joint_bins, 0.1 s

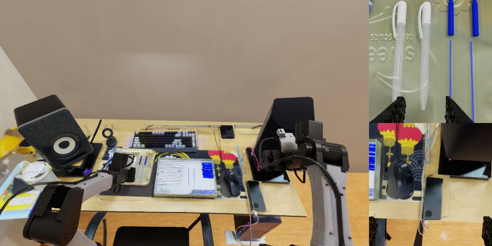R joints -13 78 100 -84 -5 -13, 279 -354 316, 47 0 -88, 2 -100 2, 94. L joints -9 93 44 -8 -4 -5, 372 262 43, 56 -2 -83, -5 -100 0, 37. Camera -92 1 886, 70 -2 -71, 1 -100 3

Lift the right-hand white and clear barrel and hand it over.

128 128 128 128 128 128 255 128 132 127 133 128 129 70
